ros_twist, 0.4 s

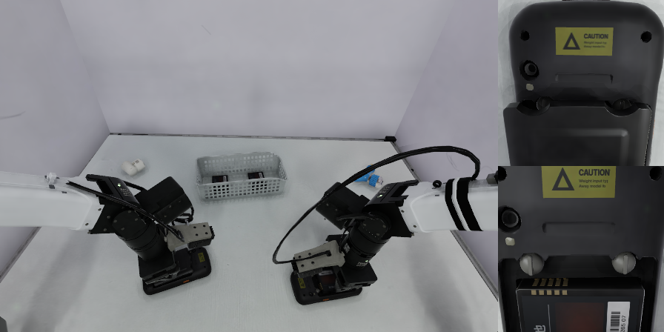R 192 -190 31, 0 14 -99, 98 18 3, 50. L 206 179 42, 14 -12 -98, -92 -38 -8, 57. Camera -86 4 589, 76 0 -65, 2 -100 2

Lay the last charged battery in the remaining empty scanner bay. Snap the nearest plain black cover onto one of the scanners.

right_twist: {linear: {x: 0.003, y: 0.005, z: 0.004}, angular: {x: -0.07, y: 0.06, z: 0.00}}
right_gripper: {position: 0.038}
left_twist: {linear: {x: 0.000, y: 0.000, z: 0.000}, angular: {x: 0.00, y: 0.00, z: 0.00}}
left_gripper: {position: 0.046}
